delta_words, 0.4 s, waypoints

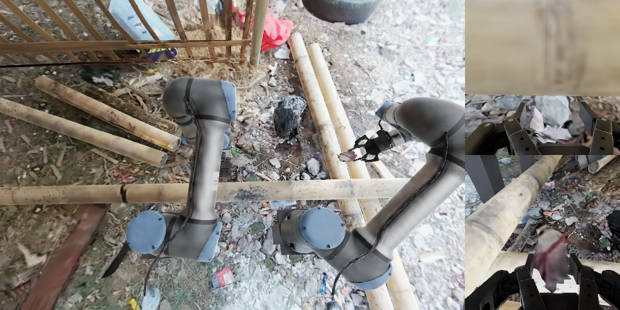R 601 1064 413, -78 58 -22, -27 0 96, 52. L -37 1210 279, 2 51 -86, -100 0 -2, 72. Camera 1272, 0 93 36, 100 0 0

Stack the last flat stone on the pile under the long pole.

R left 127 down 7 away 49 ccw 15 close 40 L left 4 up 50 away 86 tipaway 0 close 1
